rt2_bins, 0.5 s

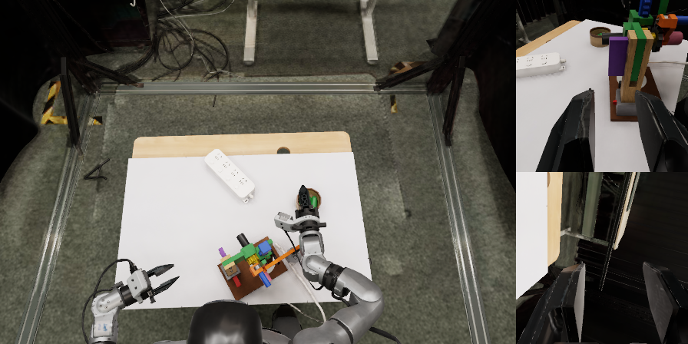R 402 -175 221, 96 1 -28, 27 18 95, 42. L 193 184 218, 47 -85 -25, -88 -48 0, 28. Camera 65 -42 1196, 38 0 -92, -3 -100 -1

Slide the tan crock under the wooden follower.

0 130 121 115 180 129 77 124 128 128 128 128 128 128 164
